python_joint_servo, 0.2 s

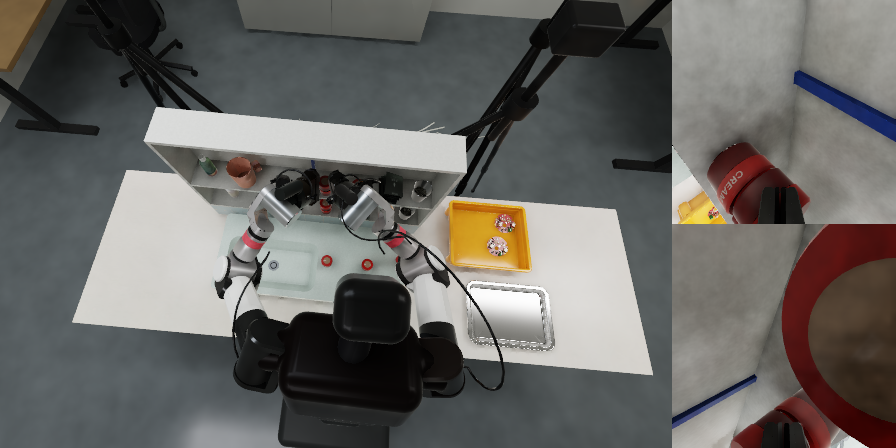R joints -91 -19 30 -82 -33 83 33, 535 81 384, 60 32 -73, -67 -30 -68, 0. L joints -64 48 -9 -104 50 81 -33, 534 151 389, 68 -19 -71, 72 4 69, 0. Camera 66 49 1331, 32 2 -95, 8 -100 1
right.servo_j([-1.594, -0.332, 0.523, -1.429, -0.576, 1.443, 0.577])
right.gripper.move(0.000)
left.servo_j([-1.125, 0.839, -0.162, -1.814, 0.874, 1.417, -0.571])
left.gripper.move(0.000)

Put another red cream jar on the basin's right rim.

right.servo_j([-1.613, -0.334, 0.544, -1.411, -0.585, 1.429, 0.590])
left.servo_j([-1.136, 0.824, -0.174, -1.808, 0.863, 1.415, -0.575])
